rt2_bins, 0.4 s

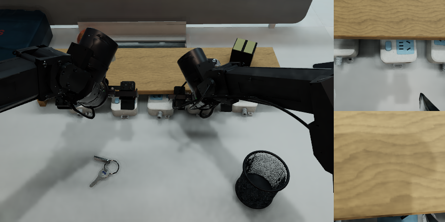R 469 -95 27, 56 -5 -83, -7 -100 1, 75. L 392 143 125, 55 1 -83, 0 -100 -1, 87. Camera -37 0 607, 64 0 -77, -1 -100 0

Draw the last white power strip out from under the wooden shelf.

0 129 128 129 128 127 128 0 128 128 128 128 128 128 1
